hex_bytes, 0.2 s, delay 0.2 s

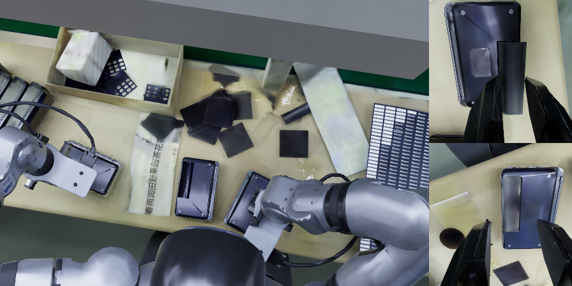R 88 853 31, -5 100 -8, -88 -1 47, 39. L -258 877 103, 18 98 -10, -42 -1 -91, 21. Camera 935, 0 98 18, 100 0 0

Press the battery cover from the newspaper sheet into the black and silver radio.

7778178167FD7DE8667E47EF803825800800800DE1
